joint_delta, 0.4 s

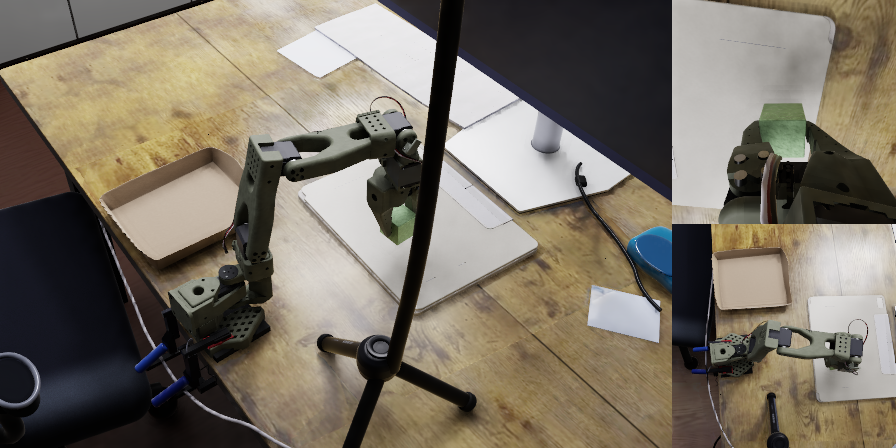R joints 16 13 -11 88 20, 218 -61 73, 1 0 -100, -100 -2 -1, 33. Camera -318 -604 797, 45 56 -69, 78 -63 0

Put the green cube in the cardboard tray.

R277464549492501467
